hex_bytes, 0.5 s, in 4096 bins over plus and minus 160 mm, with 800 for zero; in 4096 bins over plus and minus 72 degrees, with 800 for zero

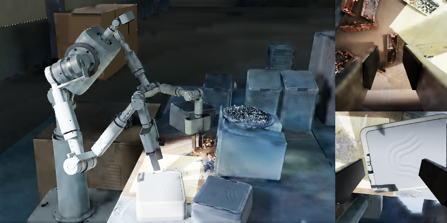R -42 740 1385, 24 97 1, -9 3 -100, 88. L 166 868 1816, 0 100 0, -84 0 -54, 37. Camera 921, 0 34 94, 100 0 0

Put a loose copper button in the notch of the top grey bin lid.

80080080080080080000D8137CC9987FE803832A2B
